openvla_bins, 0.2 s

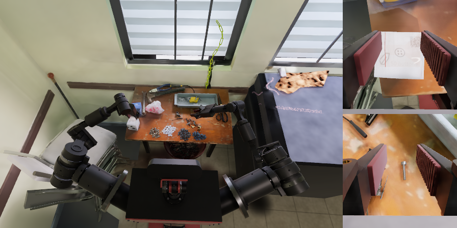R 166 -5 1429, -51 9 85, 59 -69 43, 35. L -272 22 1359, 1 31 95, 99 15 -6, 46. Camera 1271, -1 -52 -85

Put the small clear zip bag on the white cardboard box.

128 128 128 128 127 129 108 128 128 128 128 128 128 130
